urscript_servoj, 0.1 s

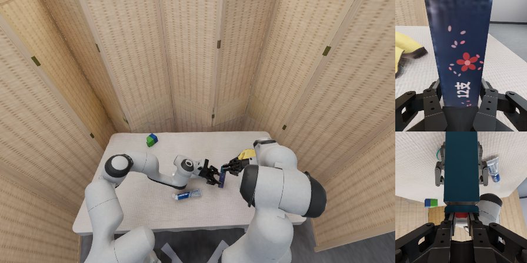R joints 15 8 -35 -139 69 103 -5, 460 -203 195, 14 88 -45, -97 21 10, 18. L joints 32 70 -62 -120 -27 158 72, 452 -179 61, -22 -89 -39, -98 20 9, 51. Camera -84 -50 1098, 69 2 -73, 1 -100 -2
servoj([0.2555, 0.1441, -0.6094, -2.4223, 1.1977, 1.7940, -0.0881]) # right
rq_move(200) # right
servoj([0.5616, 1.2278, -1.0782, -2.0962, -0.4666, 2.7491, 1.2619]) # left
rq_move(101) # left

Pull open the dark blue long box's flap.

servoj([0.3525, -0.0114, -0.5821, -2.4618, 1.0035, 2.0482, 0.1382]) # right
rq_move(255) # right
servoj([0.5632, 1.2268, -1.0767, -2.1003, -0.4646, 2.7480, 1.2647]) # left
rq_move(221) # left
